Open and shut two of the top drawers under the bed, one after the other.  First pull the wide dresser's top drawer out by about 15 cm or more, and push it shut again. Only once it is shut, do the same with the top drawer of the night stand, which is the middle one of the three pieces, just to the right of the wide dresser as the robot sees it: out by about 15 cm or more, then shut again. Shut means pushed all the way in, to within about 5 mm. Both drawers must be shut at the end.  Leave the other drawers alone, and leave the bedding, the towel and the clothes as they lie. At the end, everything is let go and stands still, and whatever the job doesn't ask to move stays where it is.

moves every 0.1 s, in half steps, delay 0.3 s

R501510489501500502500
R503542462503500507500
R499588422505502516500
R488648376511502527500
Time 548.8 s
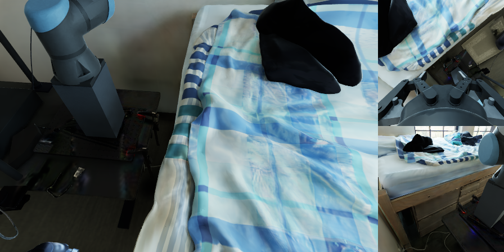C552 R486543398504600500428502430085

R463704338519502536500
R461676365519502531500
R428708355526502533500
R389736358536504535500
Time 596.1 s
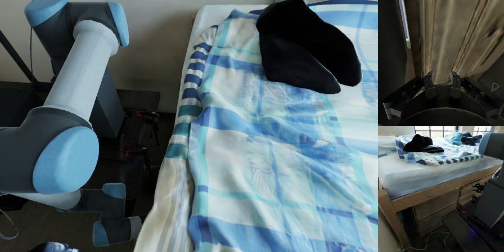C552 R490723305585547524455588488046

hold
hold
hold
hold
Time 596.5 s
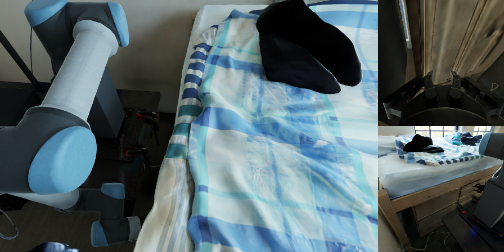C552 R489722305585547524455588488046

R498502501500500500539
R496502501500500500539
R493502501500500500539
R491502502500500500539
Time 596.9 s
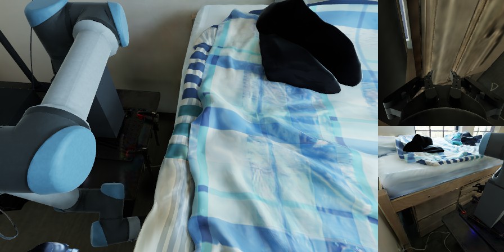C552 R489722305585547524455588488046

R491502502500500500532
R491500502500500500518
R491500502
R491500502
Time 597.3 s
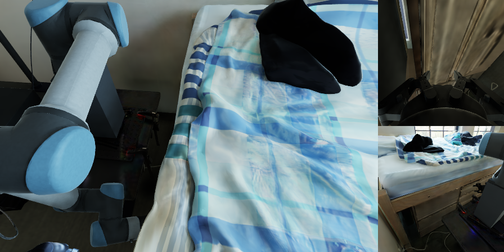C552 R489722305585547524455588488081

R491500502
R491500502
R491500502
R490500500
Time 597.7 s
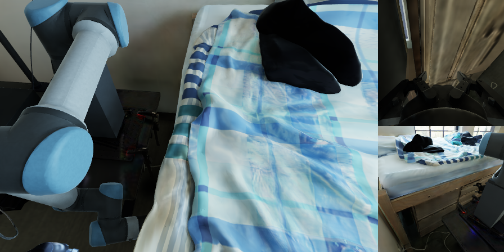C552 R488722305585547524455588488085

R490500500
R493500501
R496500501
hold
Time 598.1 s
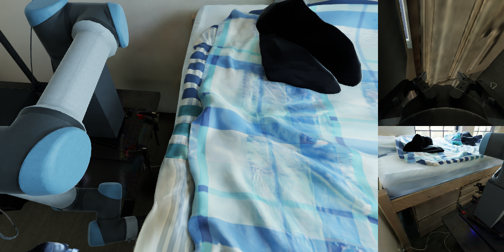C552 R487722305585547524455588488085

hold
hold
hold
hold
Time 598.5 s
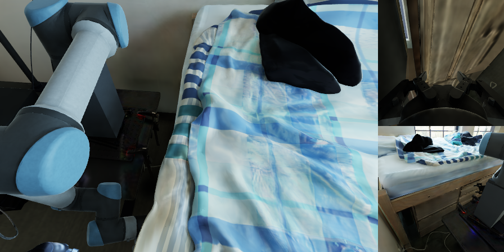C552 R486722305585547524455588488085

hold
hold
hold
hold
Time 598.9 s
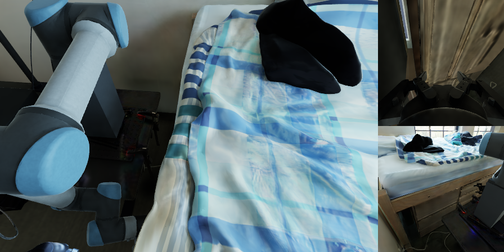C552 R486722305585547524455588488085

hold
hold
hold
hold
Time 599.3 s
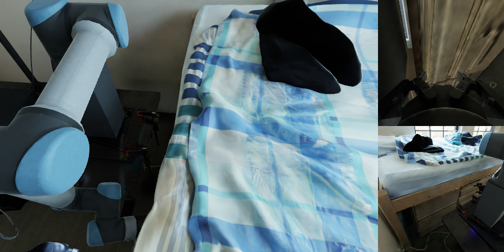C552 R486722305585547524455588487085

done
